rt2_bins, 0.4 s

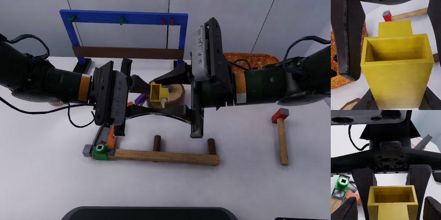R 232 -17 190, 18 92 -34, 91 -3 42, 57. L 253 -5 151, 15 -92 -36, -90 3 -44, 36. Camera -19 -18 439, 65 -3 -76, 0 -100 3

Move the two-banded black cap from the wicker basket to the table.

0 124 103 134 128 129 125 107 128 128 128 128 128 128 255
